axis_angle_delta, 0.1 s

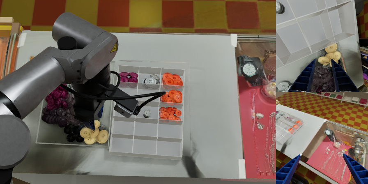R 239 -410 223, 73 32 -61, 39 -92 -1, 102. L 381 113 32, -32 5 -95, -86 40 31, 37. Camera 126 19 888, 35 -2 -93, -6 -100 0

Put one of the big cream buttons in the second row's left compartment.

left position: -0.3 0.2 -1.1; rotation: 0.68 -0.51 0.52 0.4; gripper: 3.7
